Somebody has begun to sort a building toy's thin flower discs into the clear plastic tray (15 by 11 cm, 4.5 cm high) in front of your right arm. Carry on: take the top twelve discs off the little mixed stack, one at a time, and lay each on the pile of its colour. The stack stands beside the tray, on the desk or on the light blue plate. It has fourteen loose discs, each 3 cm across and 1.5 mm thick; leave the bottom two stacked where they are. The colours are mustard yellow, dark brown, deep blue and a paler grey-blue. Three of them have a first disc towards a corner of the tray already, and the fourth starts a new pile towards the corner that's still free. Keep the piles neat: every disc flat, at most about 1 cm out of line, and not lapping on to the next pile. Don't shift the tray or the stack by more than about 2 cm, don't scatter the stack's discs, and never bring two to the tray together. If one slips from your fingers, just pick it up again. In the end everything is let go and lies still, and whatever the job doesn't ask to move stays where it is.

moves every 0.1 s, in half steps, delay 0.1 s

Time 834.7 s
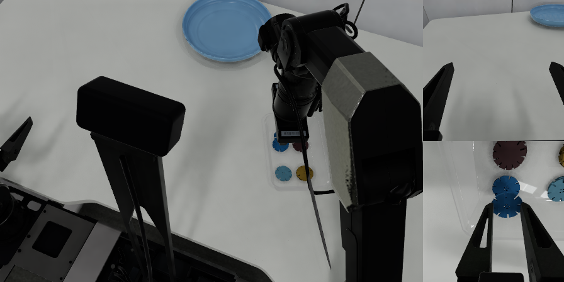C561 R531665343500600501503501400028 L415644345541503591591506459097

R502516499
R502510499
R502510499
R501514502
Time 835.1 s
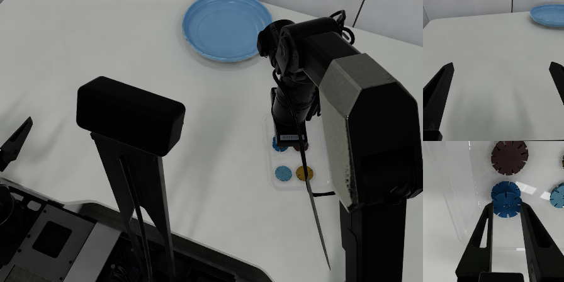C561 R531668343500600501503501400028 L415644345541503591591506459097

R502512499
R502510499
R502508499
R500504500500500500514
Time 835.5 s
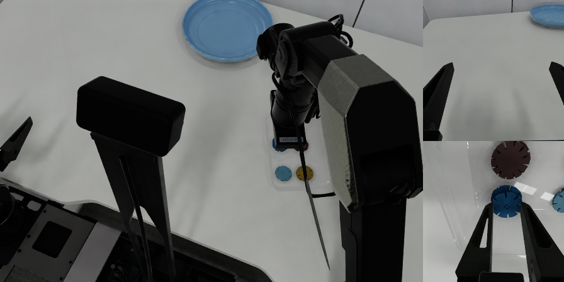C561 R531670343500600501503501400028 L415644345541503591591506459097

R502504499500500500514
R502502499500500500507
hold
hold
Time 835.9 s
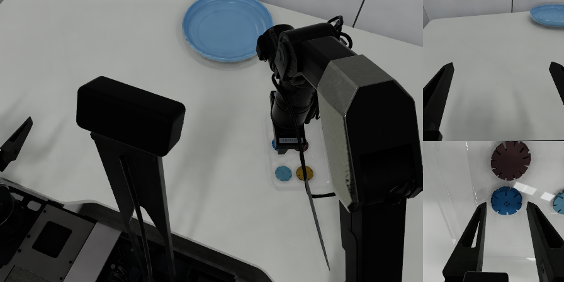C561 R531670343500600501503501400041 L415644345541503591591506459097

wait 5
R500480500
R502458499
R518434491
R531420481
R549444467
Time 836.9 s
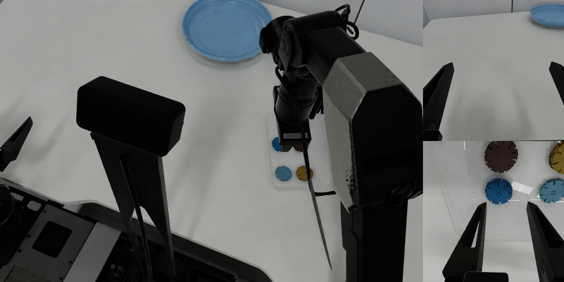C561 R533663341500600498503498400041 L415644345541503591591506459097

R558478462
R561498454
R561500454
R561500454
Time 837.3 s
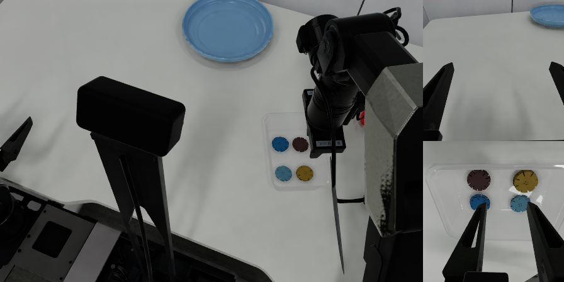C561 R542658335500600501503501400041 L415644345541503591591506459097

R559498455
R559498455
R561500454
R560502457
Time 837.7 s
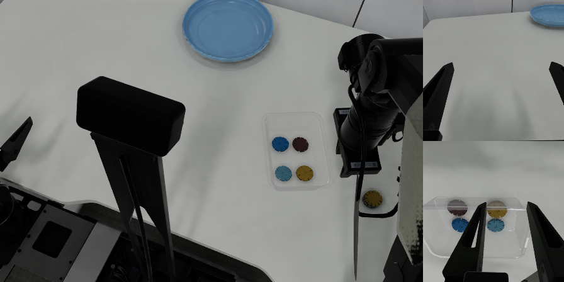C561 R555658325500600500504500400041 L415644345541503591591506459097

R554516461
R543528468
R533530470
R523522478
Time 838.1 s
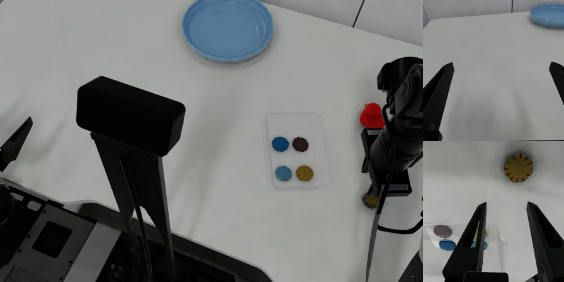C561 R565662318500600500503500400041 L415644345541503591591506459097

R517520484
R512520491
R510520492
R508516493
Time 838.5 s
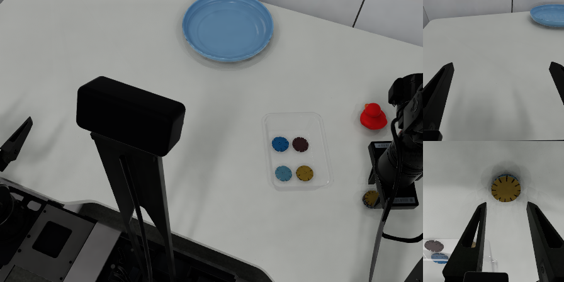C561 R568666315500600500503500400041 L415644345541503591591506459097

R506512493
R502512499
R501512504
R501512504
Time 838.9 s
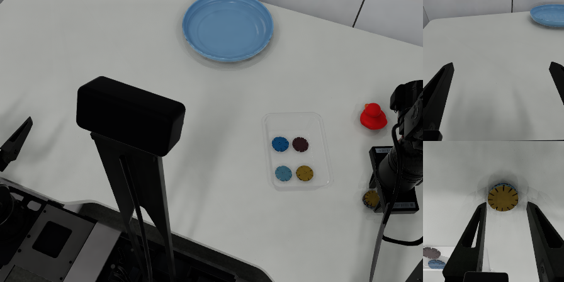C561 R569669315501600501503501400041 L415644345541503591591506459097

R501510502
R501510502
R501506502500500500495
R500502500498500501495
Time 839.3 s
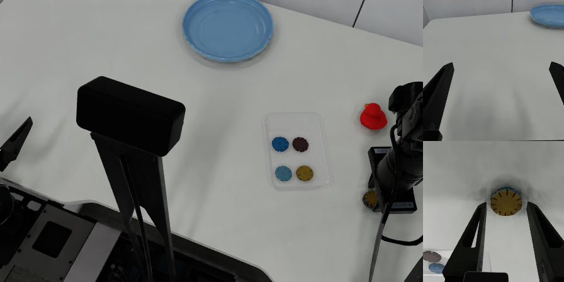C561 R569670316501600501503501400040 L415644345541503591591506459097

hold
hold
hold
hold
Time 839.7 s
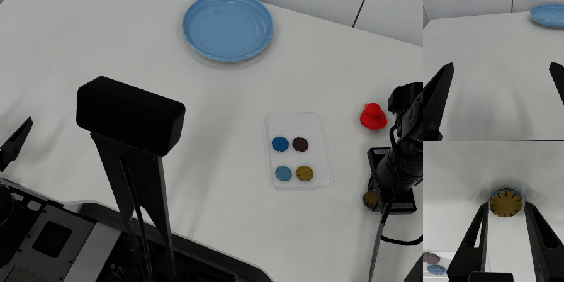C561 R569671315500600500503500400037 L415644345541503591591506459097

hold
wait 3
R500500500500500500490
R500500500500500500490
R500500500500500500495
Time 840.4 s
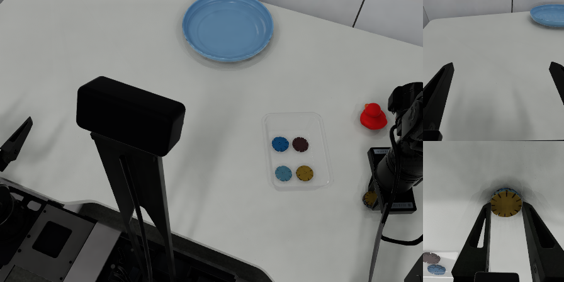C561 R569671315500600500503500400032 L415644345541503591591506459097

hold
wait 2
R500492500
R500482500
R497450503
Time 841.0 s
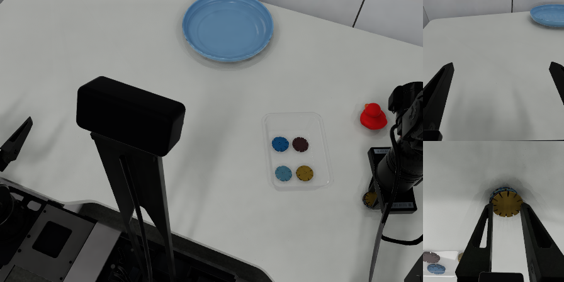C561 R569670315500600499503499400028 L415644345541503591591506459097

R492424507
R493444509506500500500
R497478508506498500500
R498496501
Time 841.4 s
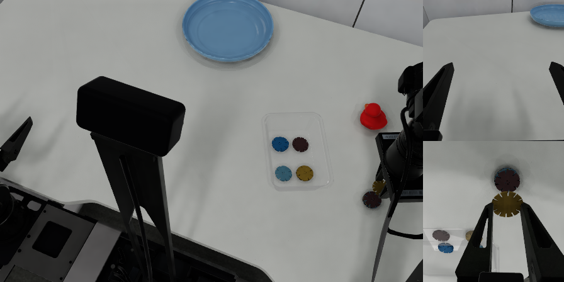C561 R568660316500600501502501400028 L415644345541503591591506459097

R497500499
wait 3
R481494507
R467488515
R448488525
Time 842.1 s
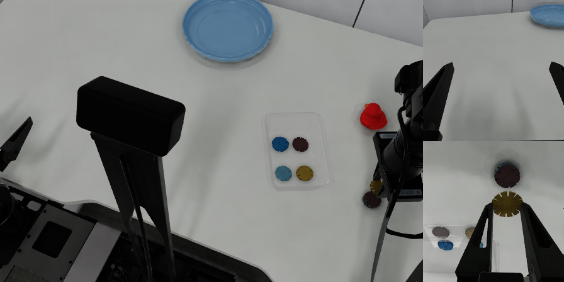C561 R566659317500600501503501400028 L415644345541503591591506459097

R436492530
R441494526
R441498526
R436500530
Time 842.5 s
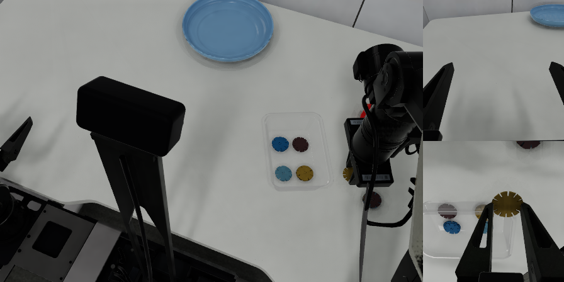C561 R556657321500600501503501400028 L415644345541503591591506459097

R438502527
R451520522
R464532517
R473536513
